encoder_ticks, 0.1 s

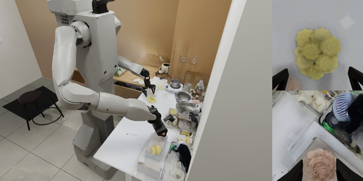R joints -64 -42 94 82 -68 -41 4, 645 -127 193, 28 31 -91, 74 -67 0, 47. L joints -36 18 13 -106 -15 37 41, 287 375 57, 38 -18 -91, -43 -90 0, 89. Torso joints -100. Base. Camera 891 -837 1026, -44 70 -56, 84 54 0
1324,1568,3123,2981,1272,1582,2095,47,1633,2252,2200,841,1872,2471,2511,89,-100,0,0,2048

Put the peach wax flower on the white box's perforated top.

1329,1575,3126,2964,1279,1598,2098,45,1642,2252,2196,862,1871,2454,2511,90,-100,0,0,2048
